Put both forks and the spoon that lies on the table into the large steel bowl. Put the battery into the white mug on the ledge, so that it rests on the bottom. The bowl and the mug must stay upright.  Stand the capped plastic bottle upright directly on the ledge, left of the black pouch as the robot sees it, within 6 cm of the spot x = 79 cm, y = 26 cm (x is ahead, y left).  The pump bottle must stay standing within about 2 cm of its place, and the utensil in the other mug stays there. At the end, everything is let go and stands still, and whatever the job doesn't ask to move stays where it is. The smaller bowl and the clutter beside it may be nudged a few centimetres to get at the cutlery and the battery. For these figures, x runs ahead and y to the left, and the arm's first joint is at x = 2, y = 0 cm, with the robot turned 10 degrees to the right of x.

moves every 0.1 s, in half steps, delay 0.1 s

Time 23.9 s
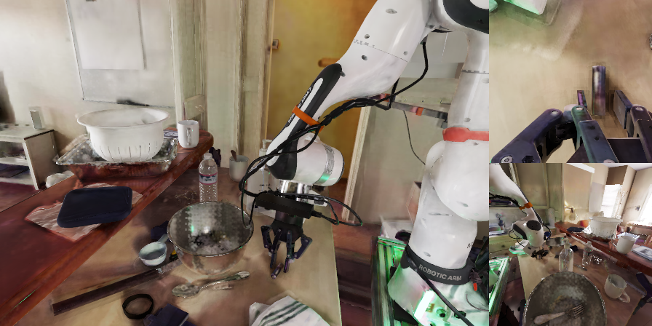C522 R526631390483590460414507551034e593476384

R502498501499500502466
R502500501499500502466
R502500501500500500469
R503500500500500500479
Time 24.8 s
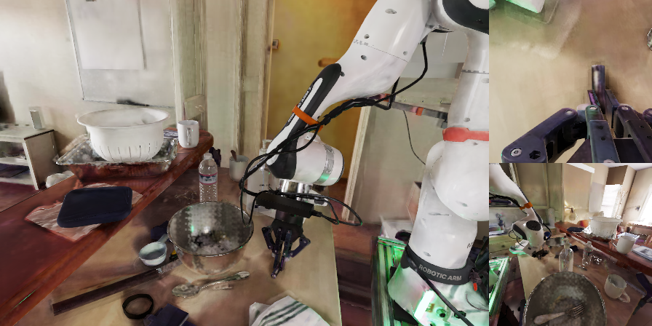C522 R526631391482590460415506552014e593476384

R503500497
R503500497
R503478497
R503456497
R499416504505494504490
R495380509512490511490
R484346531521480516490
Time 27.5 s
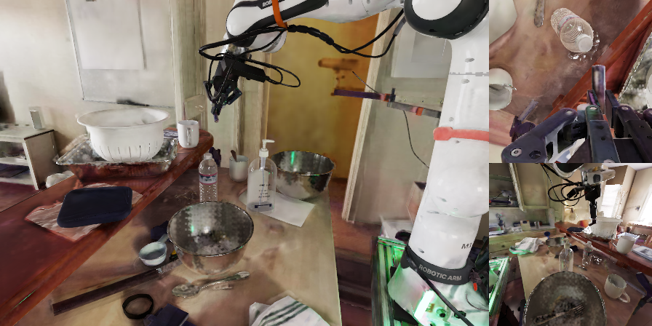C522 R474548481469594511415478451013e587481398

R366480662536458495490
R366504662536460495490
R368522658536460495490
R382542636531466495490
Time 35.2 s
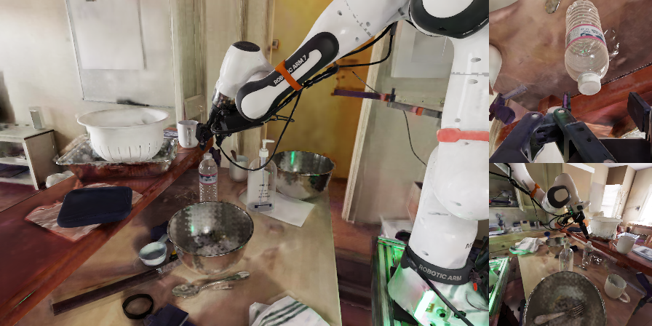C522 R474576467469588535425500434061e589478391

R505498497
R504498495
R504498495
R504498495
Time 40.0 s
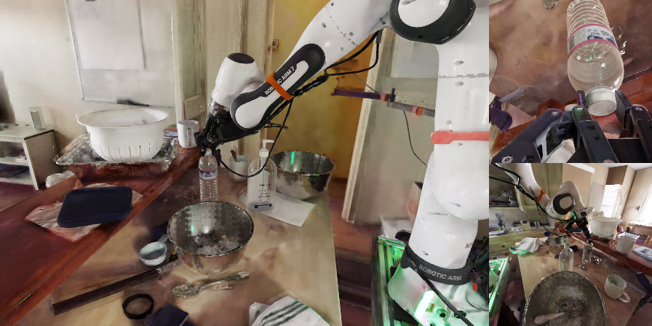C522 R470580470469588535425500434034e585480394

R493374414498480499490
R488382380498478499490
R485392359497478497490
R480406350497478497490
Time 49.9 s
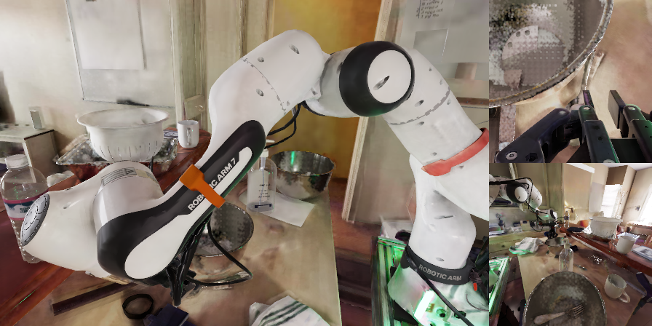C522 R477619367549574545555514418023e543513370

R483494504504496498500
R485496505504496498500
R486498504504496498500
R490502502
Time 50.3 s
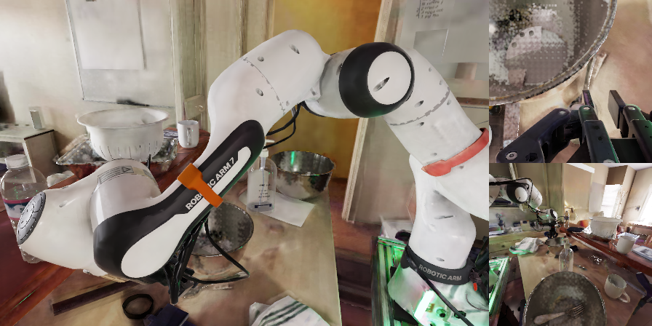C522 R476618367549573547556515418023e542513369

R493504502
R497504500
hold
hold
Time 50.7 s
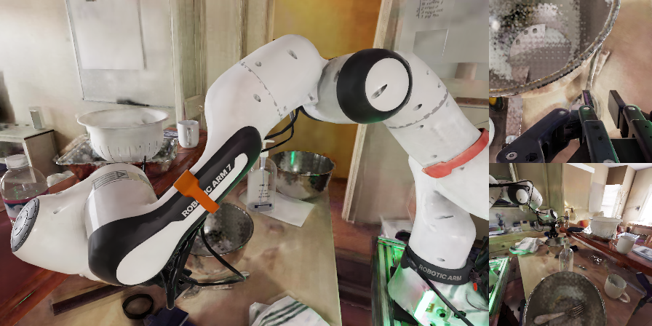C522 R475619367549573548557515419024e541515369

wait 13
R506502505
R509506508
R512510511
R512510511
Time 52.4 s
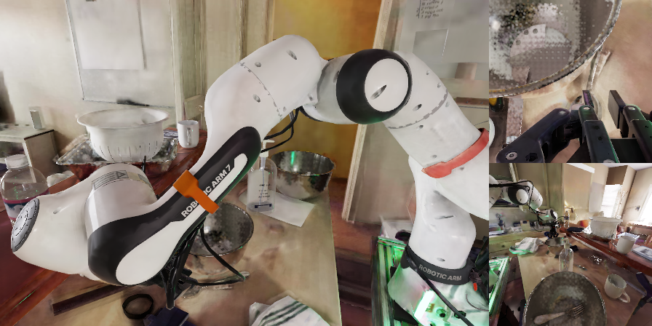C522 R476619368550572548557515419024e541515369

R511512512
R509514514
R508516512
R506516511
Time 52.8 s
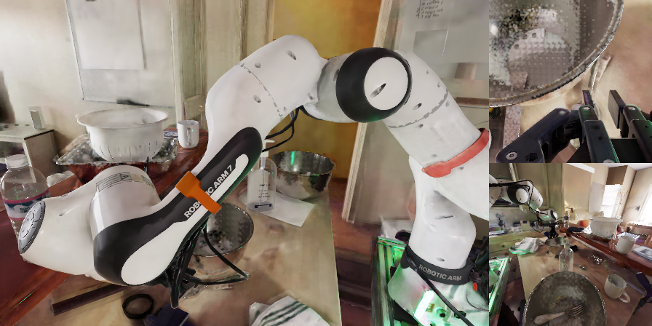C522 R477620369551572548557514419024e542514369

R506516511
R506516511
R508518512
R505516512
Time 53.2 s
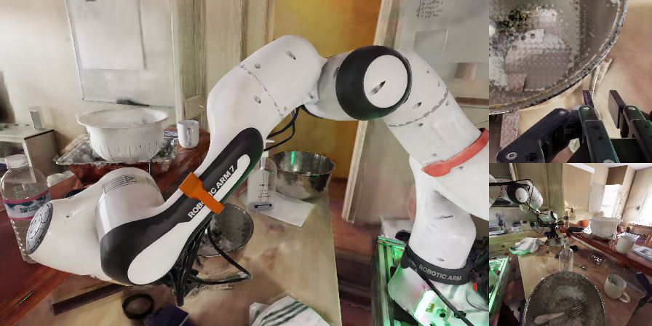C522 R479621370551572548557514419024e542514370

R505516512
R505516512
R505518512
R507520514
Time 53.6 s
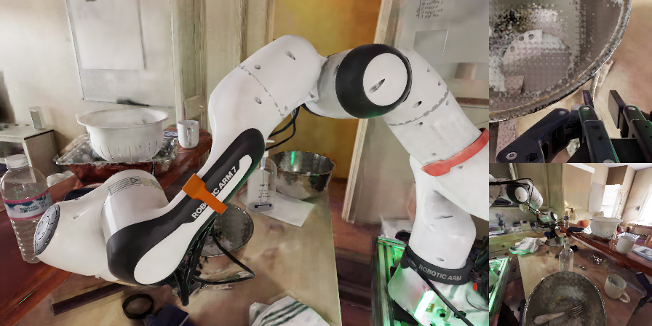C522 R480623371551572548557513419024e542513371

R508520515500500506500
R507518517502500507500
R507518517502500507500
R507518517502500507500
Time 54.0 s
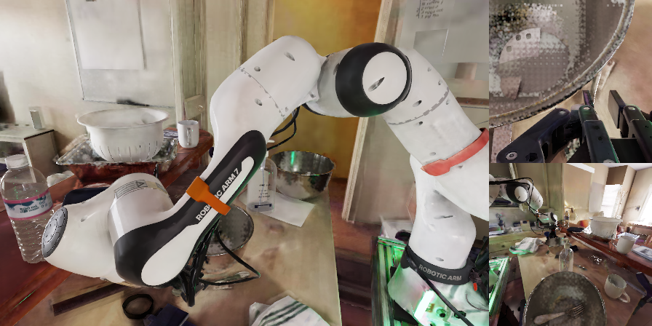C522 R481625372551572548557513419024e542513372

R507518514502502507500
R508518515503502505500
R508520515503502505500
R507520514502502507500
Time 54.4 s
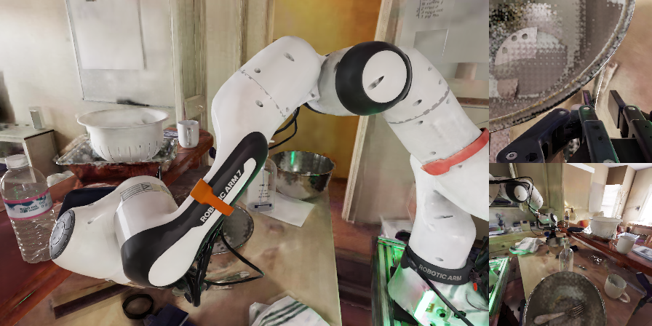C522 R483627374551572548558513419024e543512372

R507520514502502507500
R505520515502502507500
R505518515502502507500
R504518511502502507500
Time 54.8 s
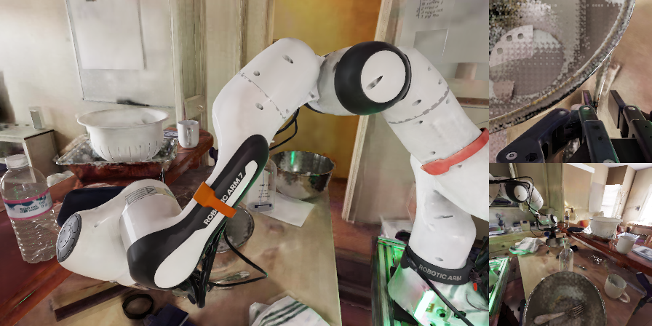C522 R484629375551572548558513419024e543512373

R502518510502502507500
R499516507502502507500
R498518506502502507500
R498518506502502507500
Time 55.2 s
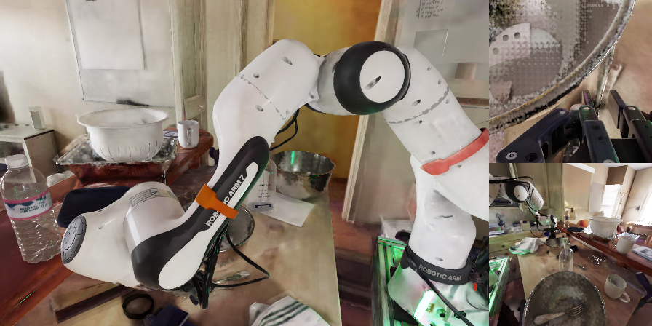C522 R484630376551572548558513419024e543512373

R498520506502502507500
R496522505503502505500
R496524505
R496528505
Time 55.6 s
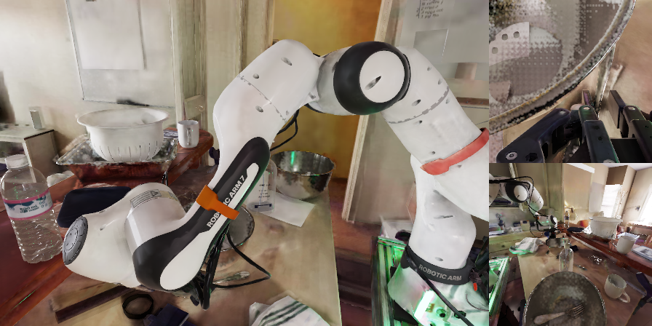C522 R484631376550572548558513419024e543512373

R496530505
R496534505
R496538505
R496542505
R496540505
R496540505
R496540505
R496540505
R496540505
R496540505
R496540505
R496540505
R496528505502502504495
R496514505502502504495
R496514505502502504478
R496514502500502506482
R496514502500502506485
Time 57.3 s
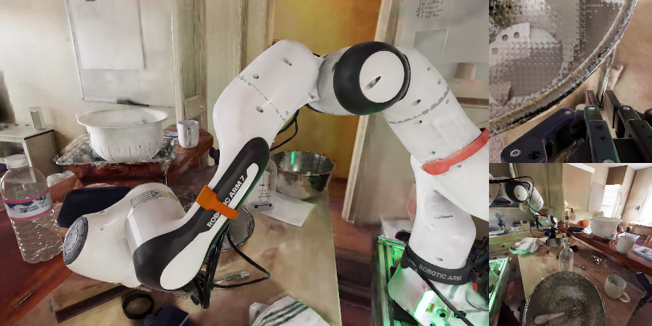C522 R484631376550572548557513419009e543512373

R496514502500502506492
R496514502500502506492
R496514502500502506492
R496514502
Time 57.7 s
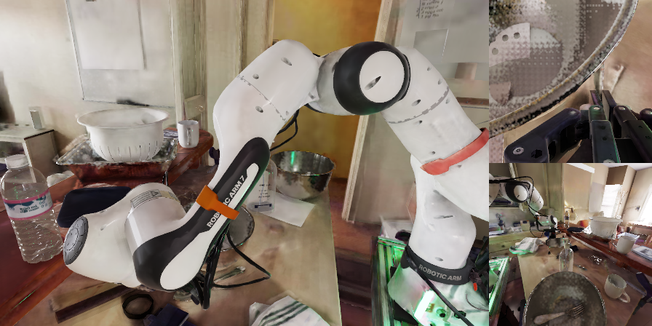C522 R484631376550572548557514419009e543512373

R496514502
R496514502
R497514500
R494502498
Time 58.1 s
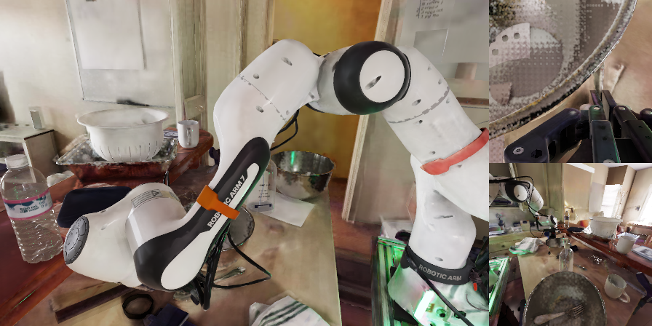C522 R484631376550572548557515419008e543512373

R492492493
R485478481505506507492
R479464469508512509492
R471440451514518515492
R467420437518524516492
R471392424517532517492
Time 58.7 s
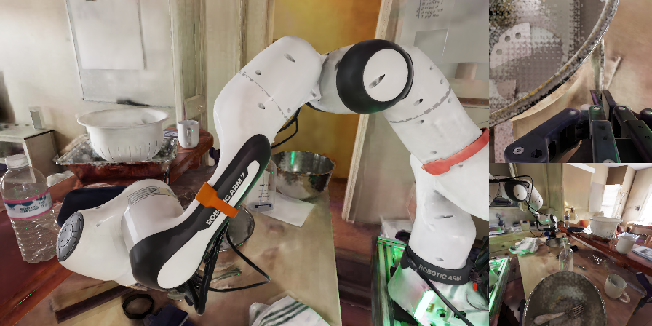C522 R480627372547574549550523417009e544511371

R473374415515538519492
R499350441507544522492
R525334469500546527492
R564338518493548526492
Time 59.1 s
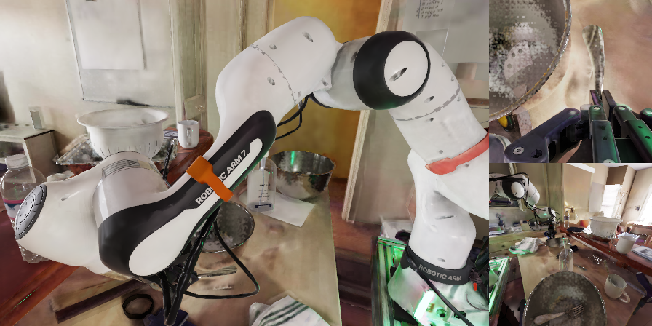C522 R477609363545577545531533411009e549505369

R595346559490548526492
R622368591490546523492
R635390607489544522492
R641410612489542522492
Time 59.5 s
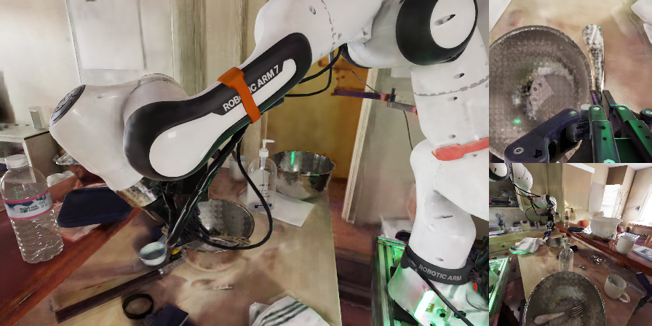C522 R487588374544584532505533406009e566489374

R642424611489540519492
R639432611489538519492
R634434609487536518492
R628436609484534518492
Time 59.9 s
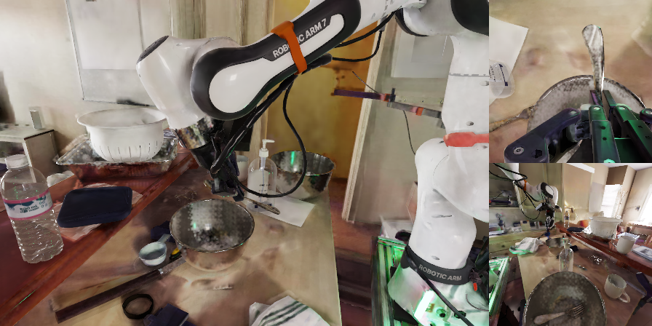C522 R505577395541589521482530406009e589477378

R621436611484534518492
R614438613483534517492
R608440613483536517492
R601446615481536515492
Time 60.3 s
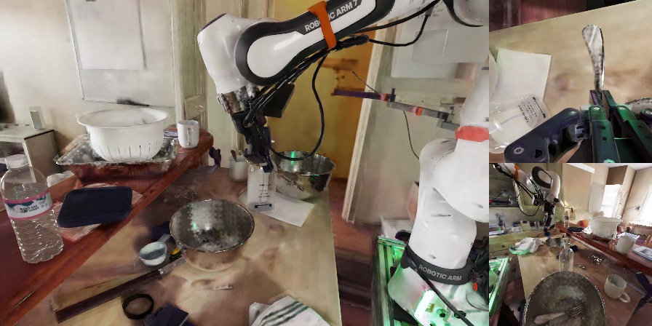C522 R522568415537592509462524411009e607474379

R594450617481538515492
R589458620481538513492
R584464626480540511492
R575476630478540507492
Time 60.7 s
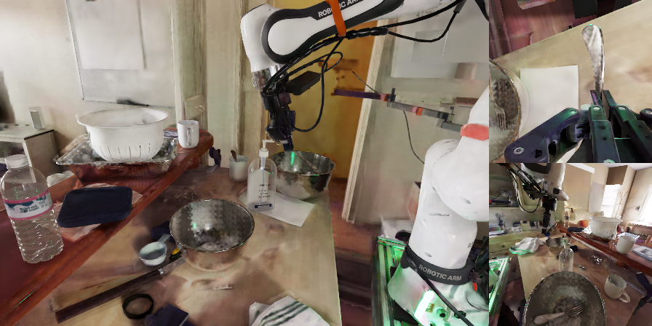C522 R537563437531595496442515420009e615473380

R566482637476540506492
R552498644476540503492
R541512650475540502492
R529532655474540499492
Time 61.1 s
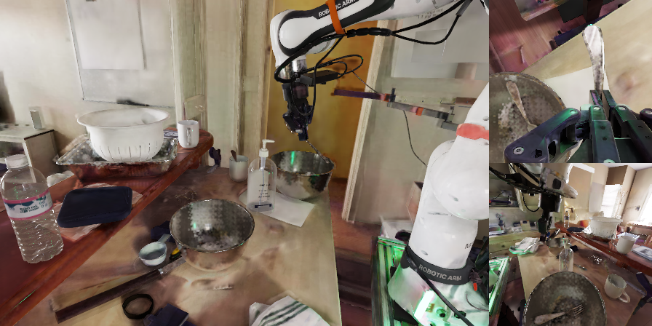C522 R552564461522595480423505437009e611474387

R521548659474538496492
R514564658474536493492
R508576658473534492492
R502592653474534490492
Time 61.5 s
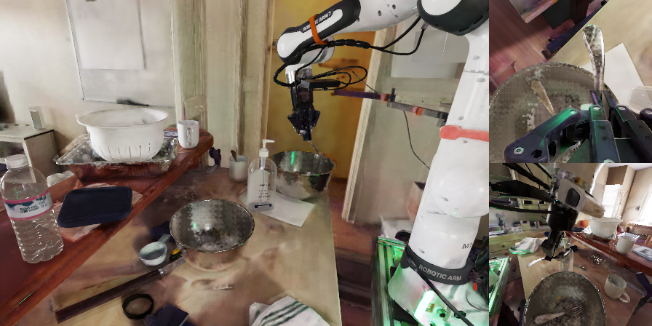C522 R558573481518593469412501452009e598478400

R497604649474532490492
R490614618475528492492
R485620590477524493492
R478606555480514496492
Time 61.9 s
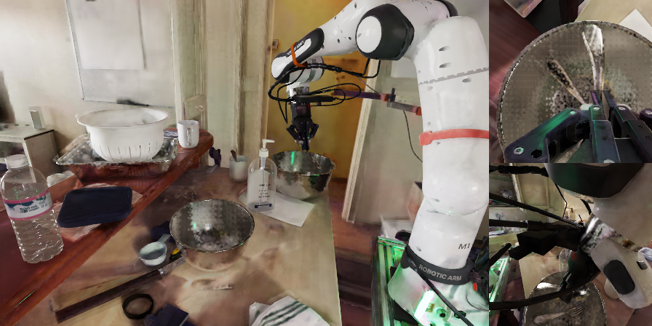C522 R561591498515589457405501470009e584490418

R474588530486506498492
R471560515492500501492
R469540508495498503492
R471518509496498505492
